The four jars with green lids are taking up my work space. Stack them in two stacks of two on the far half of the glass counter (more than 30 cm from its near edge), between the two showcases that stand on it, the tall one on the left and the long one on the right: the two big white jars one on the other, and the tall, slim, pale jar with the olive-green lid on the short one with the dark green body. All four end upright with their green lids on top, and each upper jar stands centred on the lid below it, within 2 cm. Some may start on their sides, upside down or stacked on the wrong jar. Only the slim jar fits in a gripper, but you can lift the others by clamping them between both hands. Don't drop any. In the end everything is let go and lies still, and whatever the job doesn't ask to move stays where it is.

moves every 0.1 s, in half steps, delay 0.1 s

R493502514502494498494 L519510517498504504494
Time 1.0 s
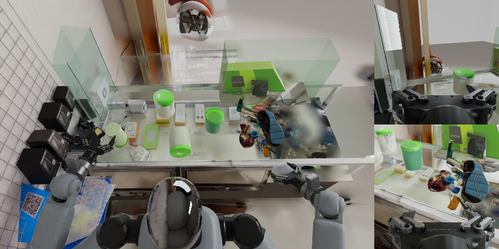C557 R607766363468557576592499540102e608731220 L405725390522525594597501477102e368735235

R486504531504490496494 L540518533498510506494
R482506539504488494482e540472535 L553526541497514508483e459444551
R485506541504486494485e543464537 L549530541495512508485e460440557
R484510539502486494490 L549528543495512508490
R492506525500492496500 L528516526498506504500
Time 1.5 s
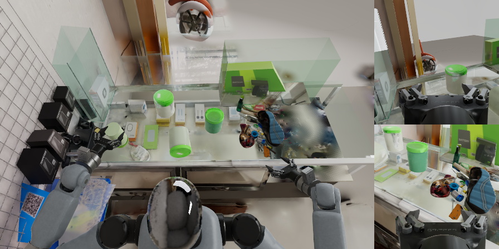C557 R603767371463556574587493549085e615727227 L416730398529529591594507467085e360727246

R490506525502492496484 L528518526498506506484
R488506535504488494485 L542524535497510508484
R483506543504486494489e535482548 L553526543497514510489e473466580
R490504527502492496500e522482531 L528516528498508506500e485474547
R490504525502492496480 L528514528498508506480
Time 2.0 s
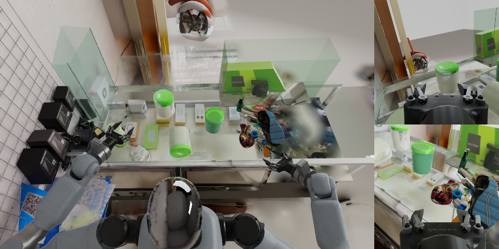C557 R599768379458556571582488557069e622725236 L427735406535532588590512459069e354721262

R484502537504488494480 L543518537499510508480
R479504545503484492486 L553522543497514510487
R490504529502490496500 L530516526496508506500
R488502529504490494480 L530512524499508508480
R479500539505486490481 L548514531499514512480
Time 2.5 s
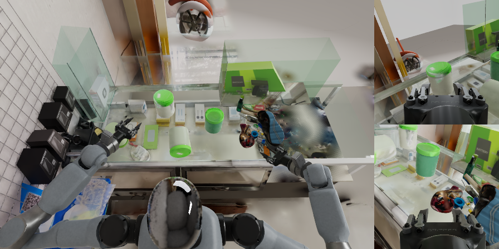C557 R596769387454556569575483564047e628723246 L437738414541536584585518451047e352718278

R469498550505482490487 L561514538499518514486
R484500531504490494500 L530508526499508508500
R482498531505490492500 L533502520501510510500
R473494544507484486500 L554496525503518516500
R467492544507484488500 L556490522505518514500
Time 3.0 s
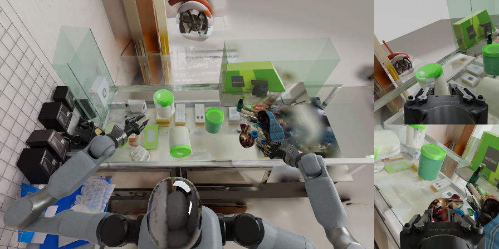C557 R590769396451558566565473572031e632721257 L450740420547541578575527440031e353716293

R467486546509484485500 L549486521505518516500
R463484550511482481500 L559484518505522520500
R469482540509484487500 L545482515505516514500
R470484538509484487500 L543486511505514516500e517466545
R467482546509482483500 L557488510507518522500e524454557
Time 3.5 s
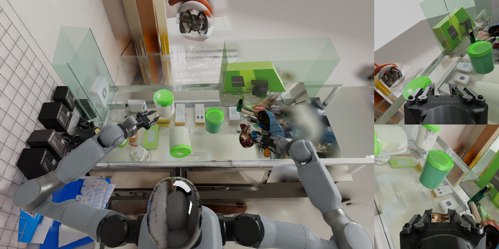C557 R581766407449559562549460578031e636719272 L464738424554546571559539430031e356712309

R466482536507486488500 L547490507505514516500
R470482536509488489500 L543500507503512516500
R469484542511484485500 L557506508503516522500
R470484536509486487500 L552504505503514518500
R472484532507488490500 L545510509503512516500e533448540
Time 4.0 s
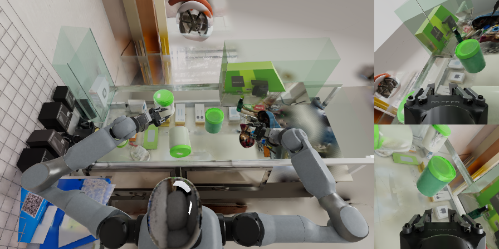C557 R573763417448561560532449580031e636717285 L479737425555552565541551424031e363703323

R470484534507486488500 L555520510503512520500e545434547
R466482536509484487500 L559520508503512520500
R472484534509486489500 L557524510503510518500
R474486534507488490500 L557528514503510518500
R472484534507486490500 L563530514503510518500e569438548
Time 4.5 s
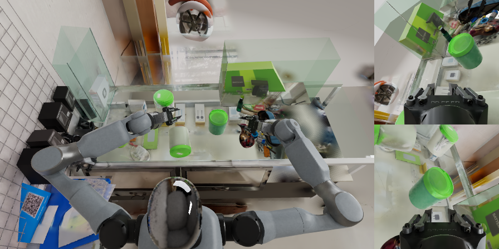C557 R565760425447562558517441579031e635714296 L494742426553559561523559423031e374692335

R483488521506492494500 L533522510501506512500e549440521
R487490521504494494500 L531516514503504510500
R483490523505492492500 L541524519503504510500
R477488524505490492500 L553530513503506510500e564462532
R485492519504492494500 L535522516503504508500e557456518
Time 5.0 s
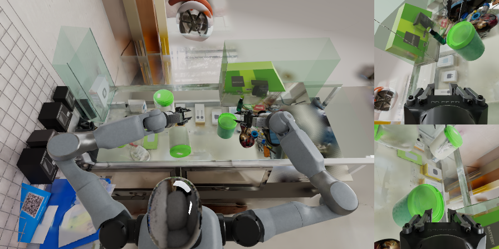C557 R560757430447564556506437577031e634712305 L507749429551563558512562422031e388682344

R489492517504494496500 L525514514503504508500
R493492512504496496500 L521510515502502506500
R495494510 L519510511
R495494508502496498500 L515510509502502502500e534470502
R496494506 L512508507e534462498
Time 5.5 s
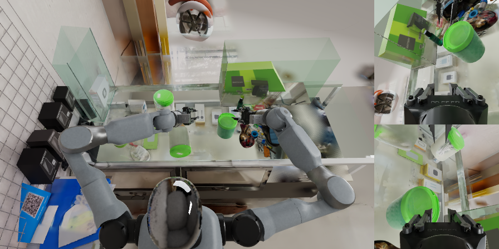C557 R558756433447564555500435576031e632711309 L514753431550565557506563423031e398676348

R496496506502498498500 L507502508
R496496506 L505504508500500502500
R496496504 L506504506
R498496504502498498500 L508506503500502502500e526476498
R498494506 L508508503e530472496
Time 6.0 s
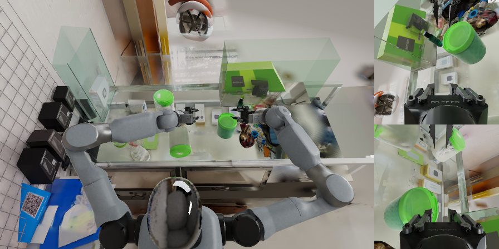C557 R557756434447565554498435576031e632711311 L516754432550565557505564423031e403672348

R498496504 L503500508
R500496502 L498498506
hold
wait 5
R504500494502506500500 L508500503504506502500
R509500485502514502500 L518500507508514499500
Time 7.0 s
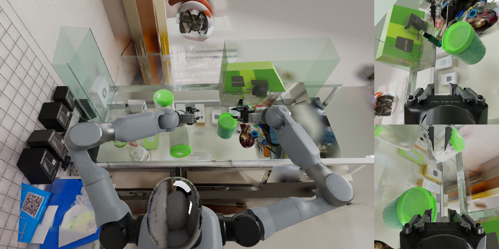C557 R557755435447565555498434575031e632711310 L517754433550565557503565424031e407669348

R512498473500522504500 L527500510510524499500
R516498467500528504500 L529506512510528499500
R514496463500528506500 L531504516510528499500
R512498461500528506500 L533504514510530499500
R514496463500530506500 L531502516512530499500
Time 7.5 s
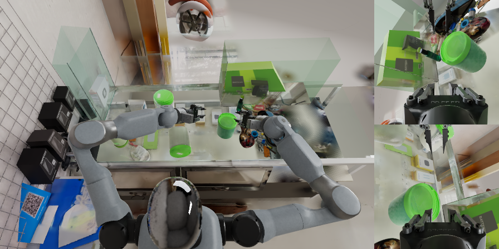C557 R562755429460563567517434573031e635713300 L526753434564559550487572432031e409671350

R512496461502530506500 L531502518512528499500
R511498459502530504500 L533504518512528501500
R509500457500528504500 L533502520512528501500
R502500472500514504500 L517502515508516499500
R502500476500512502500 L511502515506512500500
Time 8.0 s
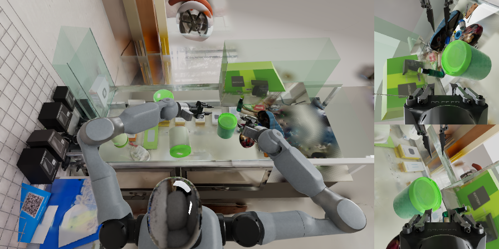C557 R566754421476560576538434564031e636715291 L534753437576554537471579446031e414676355

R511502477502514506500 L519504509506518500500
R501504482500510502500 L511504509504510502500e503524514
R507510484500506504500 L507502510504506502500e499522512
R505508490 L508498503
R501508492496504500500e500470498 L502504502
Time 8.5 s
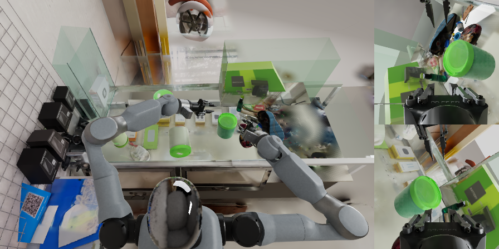C557 R567753417480558579545434560031e636715286 L537753439579552532466581453031e415680358

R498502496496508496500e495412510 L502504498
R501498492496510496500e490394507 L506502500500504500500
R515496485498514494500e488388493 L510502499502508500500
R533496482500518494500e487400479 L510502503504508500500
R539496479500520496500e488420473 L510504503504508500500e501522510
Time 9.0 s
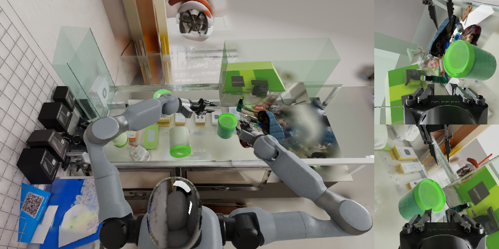C557 R564754417482559579547435560031e635706288 L538753440580552530464582455031e416681359

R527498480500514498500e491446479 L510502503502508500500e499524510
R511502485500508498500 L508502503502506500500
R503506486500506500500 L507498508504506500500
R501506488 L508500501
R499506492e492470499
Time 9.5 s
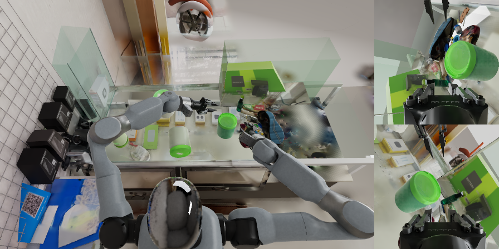C557 R569753414490558581553434554031e634695284 L541753440582551526461583460031e418684360

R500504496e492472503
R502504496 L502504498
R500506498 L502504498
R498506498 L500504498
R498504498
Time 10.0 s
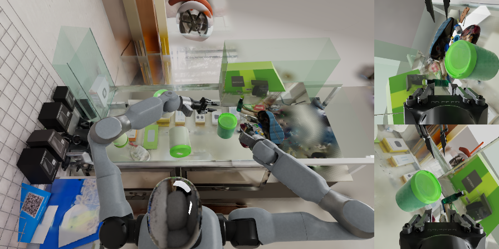C557 R569754413490559580553434554031e633692284 L541753441582551526461583460031e418685361

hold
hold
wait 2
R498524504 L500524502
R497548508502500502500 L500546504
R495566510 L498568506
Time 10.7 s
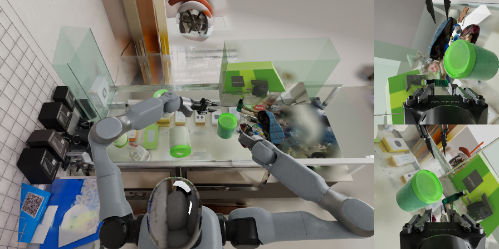C557 R569756414490558581553434554031e633691286 L541756441582551526461583461031e418686361

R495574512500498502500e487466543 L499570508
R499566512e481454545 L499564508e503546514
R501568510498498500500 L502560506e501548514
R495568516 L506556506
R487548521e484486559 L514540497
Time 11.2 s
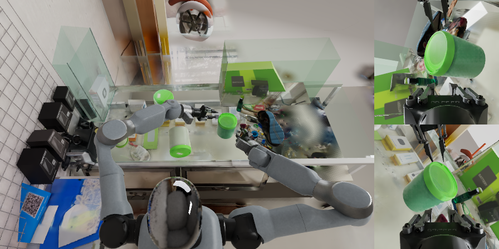C557 R567772417488557581553435554031e630687296 L541773441582551526461583460031e420696365

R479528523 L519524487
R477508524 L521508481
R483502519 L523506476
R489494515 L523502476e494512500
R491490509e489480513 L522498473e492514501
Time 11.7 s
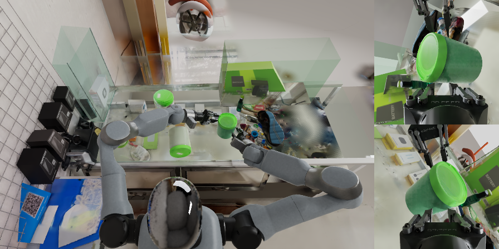C557 R563778422488558581553435554031e626684307 L545777439581551527461583460031e421699366

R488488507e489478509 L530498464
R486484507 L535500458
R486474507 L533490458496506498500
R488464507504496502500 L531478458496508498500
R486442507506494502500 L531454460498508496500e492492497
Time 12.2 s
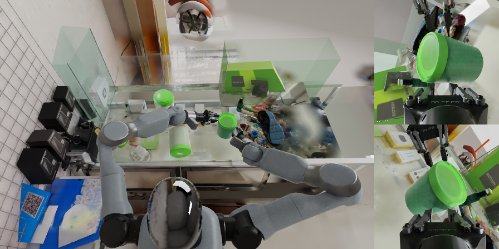C557 R563777422490559580553436555031e625681309 L545777439580552530462583459030e420700365

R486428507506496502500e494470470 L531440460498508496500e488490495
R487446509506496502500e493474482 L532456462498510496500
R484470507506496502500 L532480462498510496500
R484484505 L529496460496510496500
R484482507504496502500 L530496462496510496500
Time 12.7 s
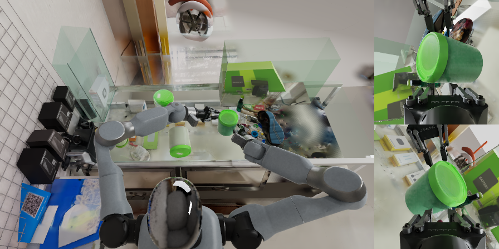C557 R564770422489559580553435554031e624678305 L545769439580552531462583459030e417698364

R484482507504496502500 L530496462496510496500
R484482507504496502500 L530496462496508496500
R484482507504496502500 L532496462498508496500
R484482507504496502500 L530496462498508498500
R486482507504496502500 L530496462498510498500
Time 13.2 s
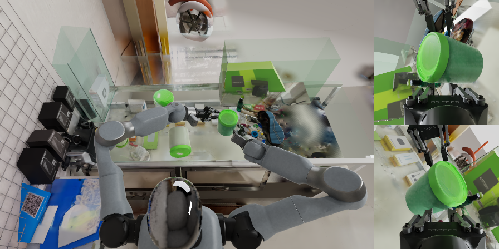C557 R563770422489559580553435555031e624678305 L545769439580552531462583459030e417698364

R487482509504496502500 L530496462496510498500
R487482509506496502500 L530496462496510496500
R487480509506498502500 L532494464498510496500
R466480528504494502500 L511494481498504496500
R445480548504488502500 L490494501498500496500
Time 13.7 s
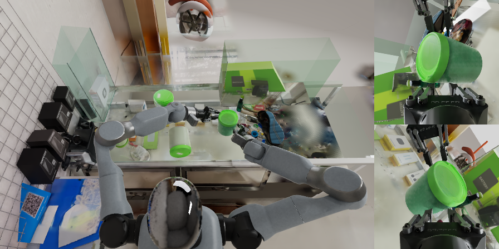C557 R563770422489559580553435555031e623677306 L545769439580552530462583459030e417698364

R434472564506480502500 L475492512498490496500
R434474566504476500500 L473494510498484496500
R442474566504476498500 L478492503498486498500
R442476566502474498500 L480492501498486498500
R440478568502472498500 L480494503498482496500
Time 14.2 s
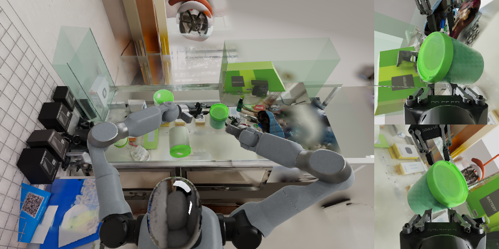C557 R552769435478561576542436564031e615673319 L532768450574551544470583453030e411697362

R442478562504476498500 L488494501498484496500
R442480560504478498500e469504548 L490494501498488496500
R434480562502478498500e465506552 L486494507498488496500
R428480563502478498500 L485494511498486496500
R443480542504484500500 L504494498500494496500
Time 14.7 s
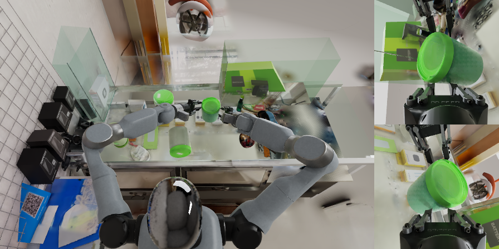C557 R543769449469564570528435571031e607672331 L519768459563551559481583447030e406697360

R443482542502482500500 L506496498500494496500
R431488551500478498500 L496498506498488498500
R422486559502476498500 L489498515498484498500
R436482538502482500500 L508494503498494496500
R436484538502482500500 L508494503498492496500
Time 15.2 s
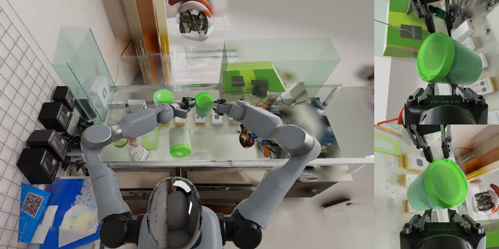C557 R535770461464567565516436575031e596674343 L510769466552552568490583445030e405697360

R425488547502474500500e459526547 L497496512498484496500
R423492551502474500500e455532549 L497498514500484496500
R433500542500480502500 L510504507500488496500
R438506530500482500500 L518510503500492498500
R445506522502484502500 L524510498500496496500
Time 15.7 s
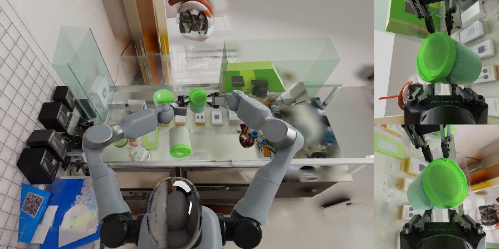C557 R526772472458569559503436577031e588679352 L501771473539553576500582443030e406699361

R447502515502484504500 L526504496500498496500
R450496507500488504500 L532500492
R456496503502490504500 L537500490500504496500
R456500499502492504500 L537504488
R458502495500492504500 L539506485500506496500
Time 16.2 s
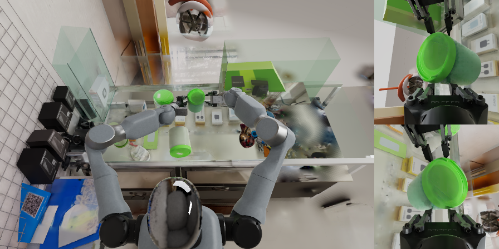C557 R524775476456569557499436577031e583684356 L499774475534553578503582443030e407701362

R457504493500492504500 L539508483500506496500e518490505
R457506491500492504500 L541510481500506496500e520488507
R457508489498492504500 L541510481498508498500
R457508489498490504500 L541512479498508498500
R457508487498490504500 L541512479498508498500
